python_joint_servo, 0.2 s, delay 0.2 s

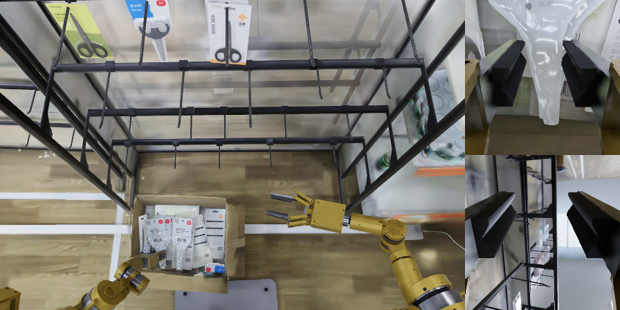R joints -112 63 101 -87 115 66 75, 367 -178 619, 30 93 -21, -95 31 3, 44. L joints 64 105 -145 -8 78 15 -38, 293 271 154, 26 -15 -95, -3 -99 15, 31. Camera 68 -50 1909, 35 -1 -94, -5 -100 -1
right.servo_j([-1.963, 1.105, 1.765, -1.514, 2.004, 1.154, 1.308])
right.gripper.move(0.044)
left.servo_j([1.120, 1.837, -2.529, -0.135, 1.355, 0.257, -0.670])
left.gripper.move(0.031)

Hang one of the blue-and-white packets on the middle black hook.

right.gripper.move(0.045)
left.servo_j([1.123, 1.840, -2.517, -0.148, 1.321, 0.261, -0.646])
left.gripper.move(0.020)
